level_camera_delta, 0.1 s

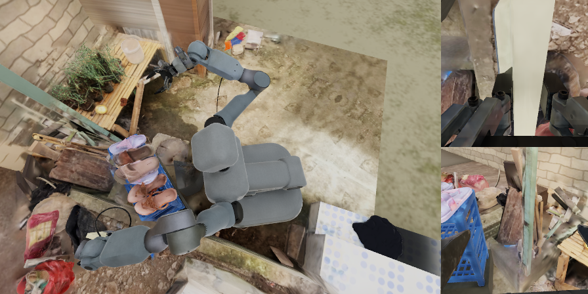R -357 861 655, -83 29 -49, -51 -2 86, 101. L -520 1073 -73, -30 95 7, -26 -1 -97, 20. Camera 1307, 0 93 36, 100 0 0

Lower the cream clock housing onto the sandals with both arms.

L500490498499500502480
